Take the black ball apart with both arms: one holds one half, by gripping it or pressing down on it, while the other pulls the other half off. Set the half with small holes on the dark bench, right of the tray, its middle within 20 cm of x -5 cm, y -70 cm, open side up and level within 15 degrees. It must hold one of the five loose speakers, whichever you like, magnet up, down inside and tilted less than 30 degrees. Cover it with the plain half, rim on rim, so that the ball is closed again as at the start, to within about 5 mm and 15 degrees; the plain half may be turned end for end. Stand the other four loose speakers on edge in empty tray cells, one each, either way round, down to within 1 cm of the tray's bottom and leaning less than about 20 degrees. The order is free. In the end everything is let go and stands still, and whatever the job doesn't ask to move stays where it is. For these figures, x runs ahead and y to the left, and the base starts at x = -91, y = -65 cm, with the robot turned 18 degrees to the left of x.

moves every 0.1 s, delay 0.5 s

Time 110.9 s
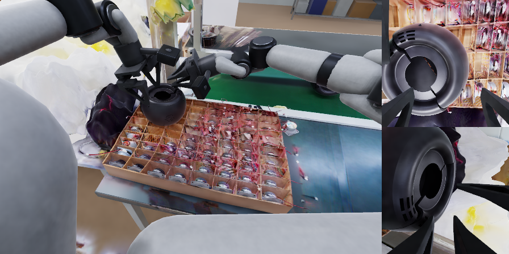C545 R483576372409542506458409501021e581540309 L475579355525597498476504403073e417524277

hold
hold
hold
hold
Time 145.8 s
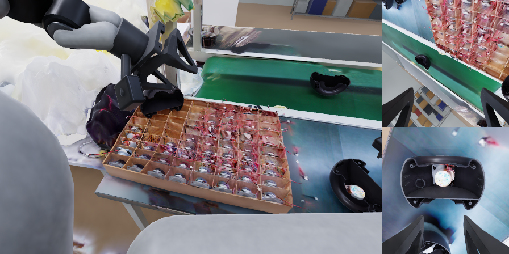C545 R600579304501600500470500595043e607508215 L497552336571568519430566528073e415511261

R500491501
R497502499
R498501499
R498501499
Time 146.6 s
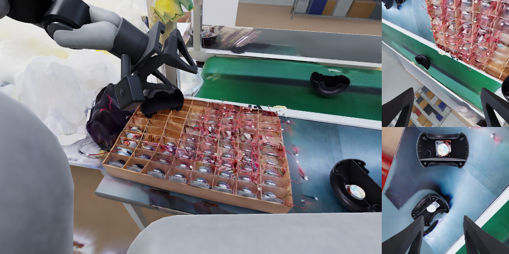C545 R608550306501600501470499595043e606506214 L497552336571568519430566528073e415511261

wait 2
L500499502499499500500e500500501
L502498507498497499500e501500503
L503496514497493497500e502500505
L507493520497490495500e503500507
L506492528495486495500e505499510
L505495532492484495500e507499513
L504496535490482495500e509498515
L503501535487481497500e511496516
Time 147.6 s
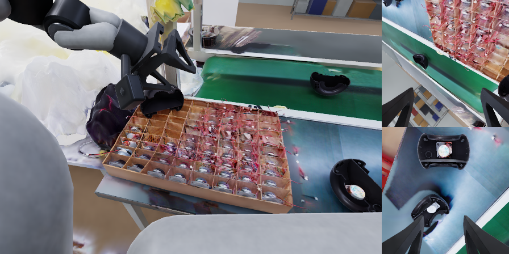C545 R607551306501600501470500595043e606506214 L496552337571567519430567523073e416511262

L500507535484479498500e513495517
L498511533481478500500e515493518
L494516529479478502500e517491518
L491519524478479504500e519489517
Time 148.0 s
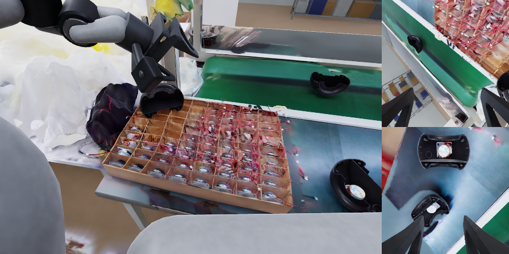C545 R607551306501600500470500595043e606506214 L498551347572564526432573505073e417511266

L488521519476479506500e521488516
L485520513475479507500e522487515
L484517507476480507500e523486513
L483513502477481507500e523485511
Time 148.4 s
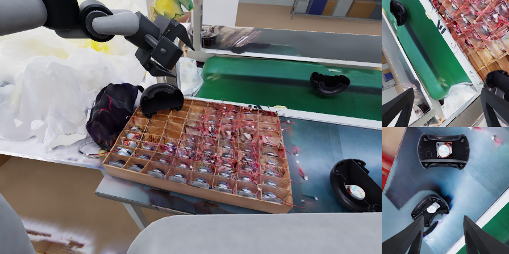C545 R607551306501600500470500595043e606506214 L496557363564571531441570460073e423509273

L483507499478482507500e524485509
L485501497480483506500e523485507
L487496496482484506500e522486505
L489492495484486505500e520487504
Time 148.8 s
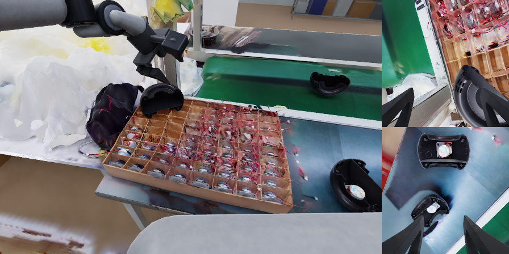C545 R607551306501600500470500595043e606506214 L488568369549585520456544421073e431505279

L492489495488488503500e518489502
L494489496491490502500e514491500
L496490497493493502500e511493501
L499493499496496501500e507496501
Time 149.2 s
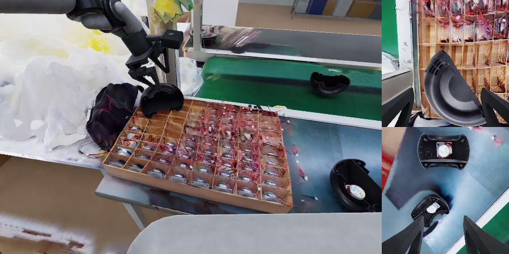C545 R607551306501600500470500595043e606506214 L481572368540592504476515404073e439500282

L501496500e504498500
L501498499
hold
L501498500
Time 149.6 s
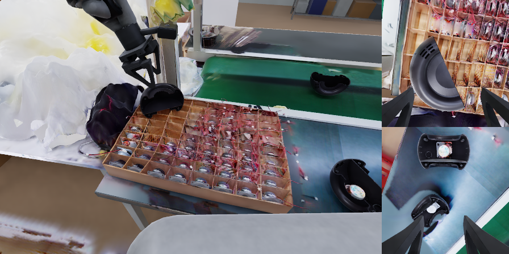C545 R607551306501600500470500595043e606506214 L476570366536593492495494400073e445496283

hold
hold
hold
hold
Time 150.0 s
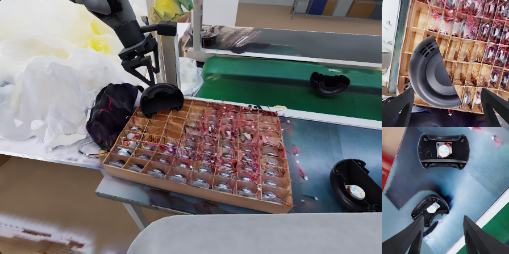C545 R607551306501600500470500595043e606506214 L476569366536593491497492400073e447495284

hold
hold
L503517509499499500500e504509513
L512550525497497500500e513529535
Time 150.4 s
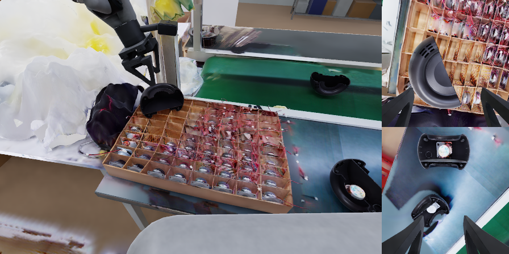C545 R607551306501600500470500595043e606506214 L476569365535593491497491400073e448496285

L518565525496497500500e516538541
L515547508496500500500e509525524
L505515501
L497496505
L496497504
L497499502
L497500502
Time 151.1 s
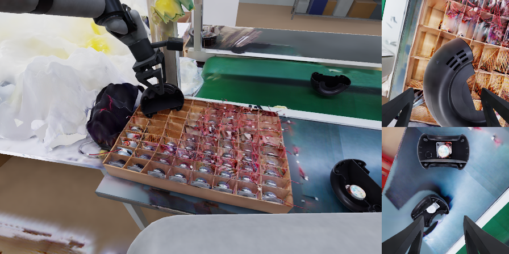C545 R607551306501600500470500595043e606506214 L480584372536592488500487401073e451503294

L498500502
hold
hold
hold
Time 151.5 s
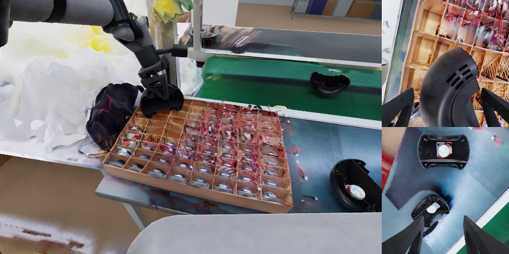C545 R607551306501600500470500595043e606506214 L482586373536592487500486401073e452505296

hold
L499500500501500500460
L499500500500500500460
L500500499500500500460
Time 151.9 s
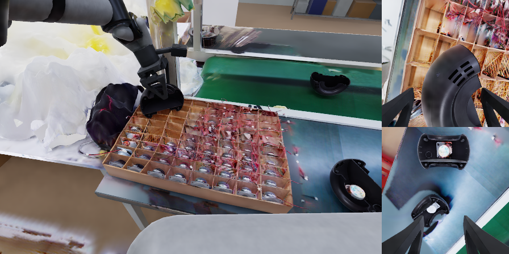C545 R607551306501600500470500595043e606506214 L481586373536592488500487401073e452505295

L502500498500501500460
L502500499499501500460
L502500499500501500460
L500488495
L498476491
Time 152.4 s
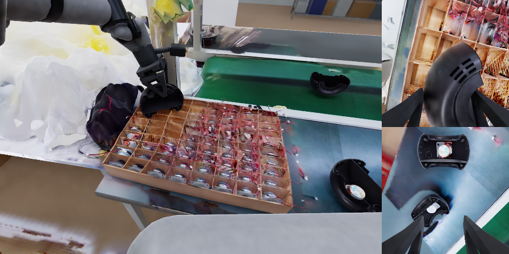C545 R607551306501600500470500595043e606506214 L480586374536593489501488401052e452505295

L504472488506504497490
L510477486512508494490
L514483485514510492490
L514483485514510492490
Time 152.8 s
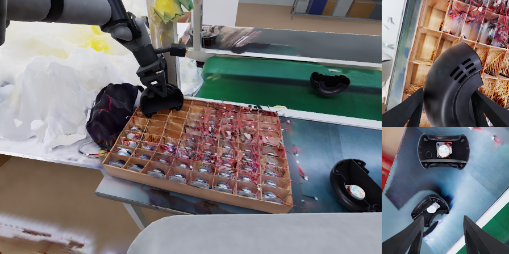C545 R607551306501600500470500595043e606506214 L481585373536593489500488401052e451504294

L513481486515510493490
L512481486515511493490
L512482485515511493490
L512483485515510493490
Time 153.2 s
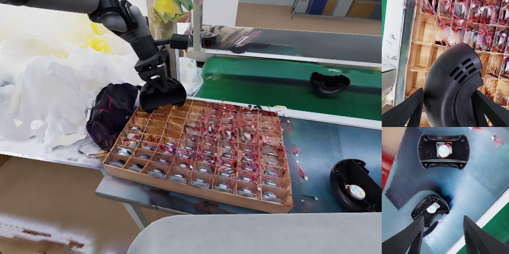C545 R607551306501600500470500595043e606506214 L484577368539592495490499400052e447498287

L513483485515510493490
L514482486515510493490
L514482485514511493490
L514482485514511493490
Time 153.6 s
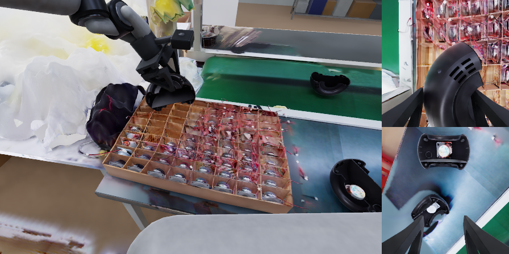C545 R607551306501600500470500595043e606506214 L490570362549587507475521406052e442494278

L514483485515511493490
L514483484515511493490
L514483484514511493490
L514483484514510493490
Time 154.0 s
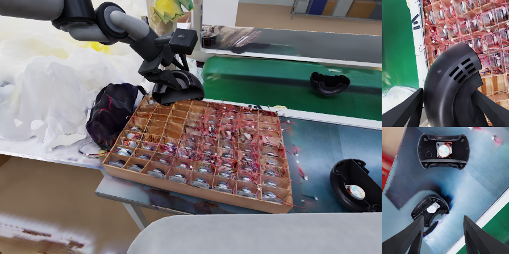C545 R607551306501600500470500595043e606506214 L497564355559579516464543417052e438493271

L515483484515510493490
L515482484515511493490
L515482484514511493490
L515482484514511493490
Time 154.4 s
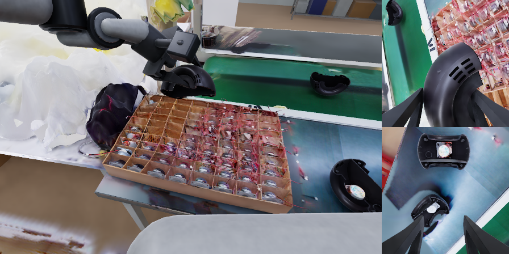C545 R607551306501600500470500595043e606506214 L503557349569569521457563436052e436492266

L516481483514512492490
L516481483514512492490
L516483484514511492490
L516484483514511493490
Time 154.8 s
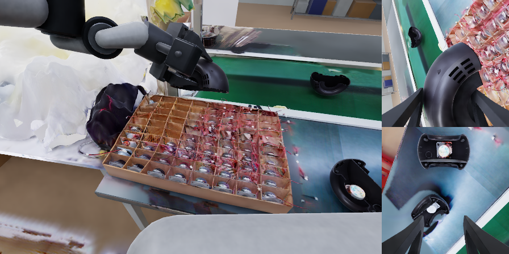C545 R607551306501600500470500595043e606506214 L508551342579558522455578458052e435492263

L515485484514511493490
L514483485514511492490e488510502
L514484486514510492490e486513503
L512486486513509492490
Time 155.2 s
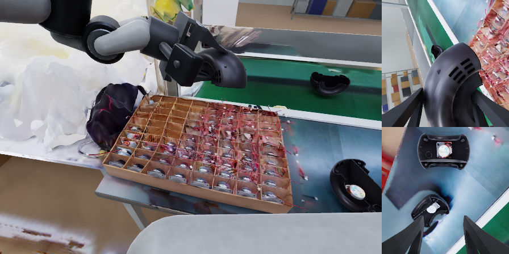C545 R607551306501600500470500595043e606506214 L515543336587545519458589484052e434492262

L512488486513510492490
L515483485514511492490
L506493493506505495490
L499503500
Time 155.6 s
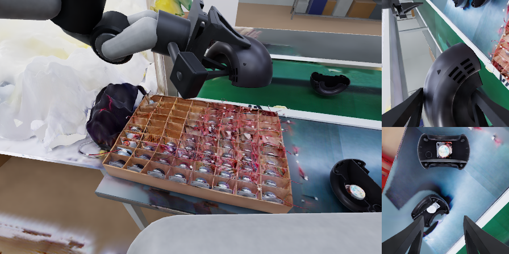C545 R607551306501600500470500595043e606506214 L522536328594533510466593511052e431494263

L499501502
L499500502
L499500502
L499499503
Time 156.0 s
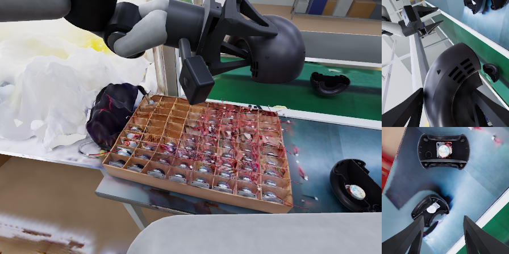C545 R607551306501600500470500595043e606506214 L528530321597523501478592533052e427499265

L500499502
hold
hold
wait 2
L503505502e500502504
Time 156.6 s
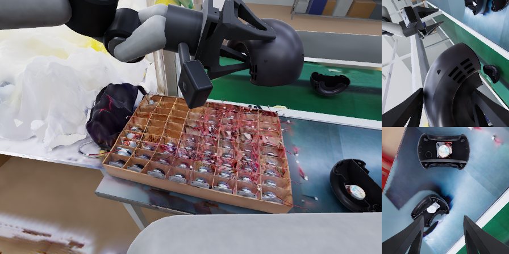C545 R607551306501600500470500595043e606506214 L528530321598522501479592533052e426500265

L510522504500500502490e502507515
L521544505499501506490e505515529
L534563502498503508490e510525543
L544574495498504508490e515536551
L553578487499504507490e520546554
L561574476500504504490e526555552
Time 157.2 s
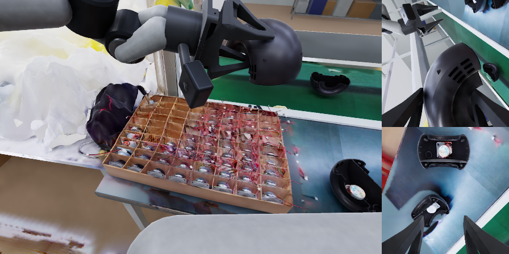C545 R607551306501600500470500595043e606506214 L528532323598522502479592533052e426501267

L568562465500504501490e531562547
L571546457500504498490e536566538
L571528453501503494490e540566529
L567511453501501491490e541561519
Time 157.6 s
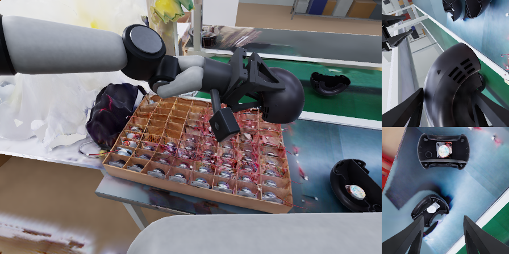C545 R607551306501600500470500595043e606506214 L542557324595531501470589533052e430512283

L559496457499499490490e540553511
L548486465499498491490e535543505
L535484474499498493490e527531501
L521489484499499495490e517518500
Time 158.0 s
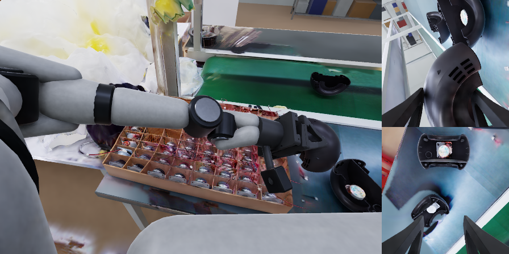C545 R607551306501600500470500595043e606506214 L568580312595532499471589536051e442536300

L509496493e508507500
L502501499
hold
hold
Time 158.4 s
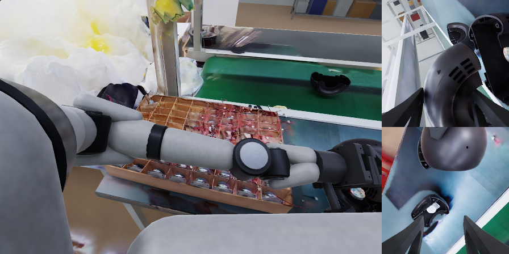C545 R607551306501600500470500595043e606506214 L588579298598520501481591536051e455555305

hold
hold
hold
hold
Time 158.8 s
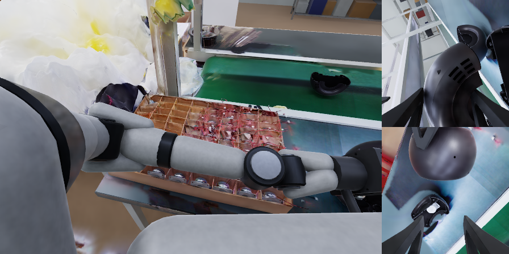C545 R607551306501600500470500595043e606506214 L593576294599516501485593535051e459559305

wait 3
L501504500
L501507500500501501490
L500508500
L500506499
L500506497
L501504496500502500490
L501504496
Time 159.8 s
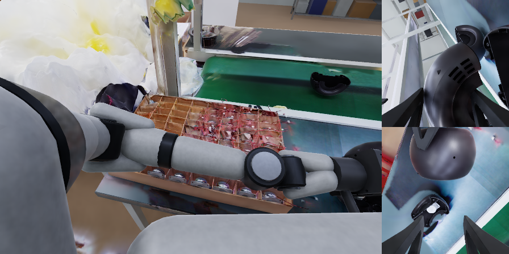C545 R607551306501600500470500595043e606506214 L594578295599517502484592535051e460560305

L501503497
L500504497500503500490
L500503496
L500503497
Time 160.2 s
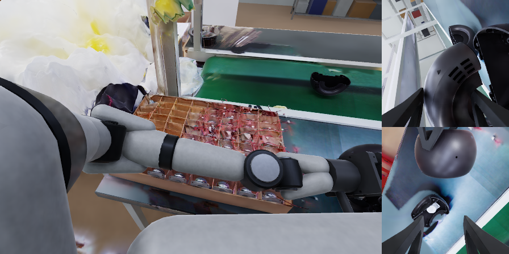C545 R607551306501600500470500595043e606506214 L594581296598518502482592535051e460560305

L500501498
L500503497
L500503497
L500504496
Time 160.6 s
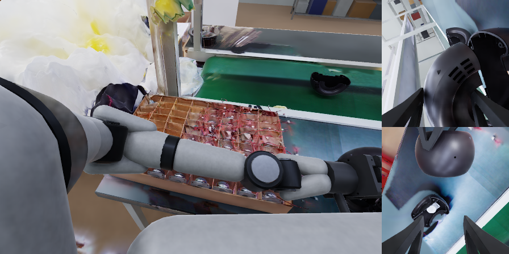C545 R607551306501600500470500595043e606506214 L594583296598519501482592535051e461561305

L501503497
L501502497
L500500497
L500499496
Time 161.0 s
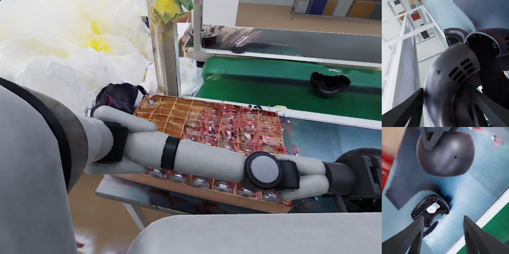C545 R607551306501600500470500595043e606506214 L594585296598519501482592536051e461561305

L500499496
L500499496
L500499496
L500499498
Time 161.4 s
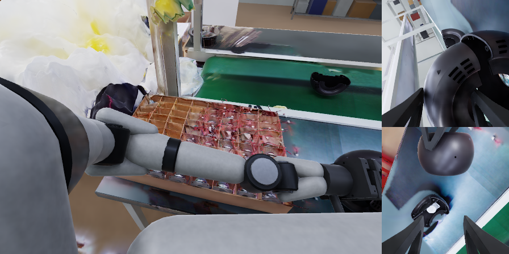C545 R607551306501600500470500595043e606506214 L594587296598519501481592536051e461562304

hold
hold
hold
hold
L500502500
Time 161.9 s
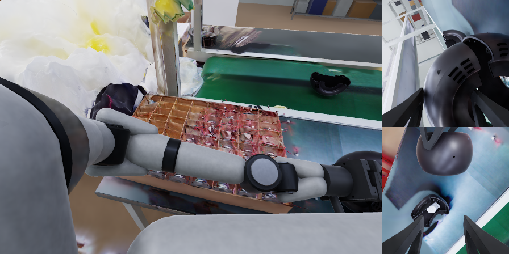C545 R607551306501600500470500595043e606506214 L594587295598519500482592536051e461562304

L500504499
L500504499
L500504499500501500490
L500504500
L500505500500501499490
L501504499
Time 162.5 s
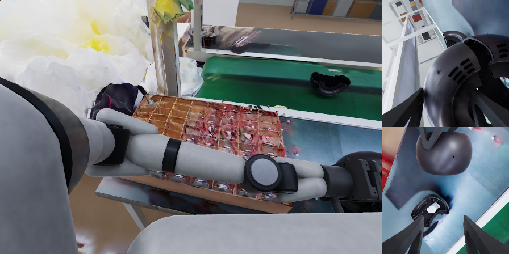C545 R607551306501600500470500595043e606506214 L594587295598519500483592536051e461562304

L500503499
hold
hold
hold
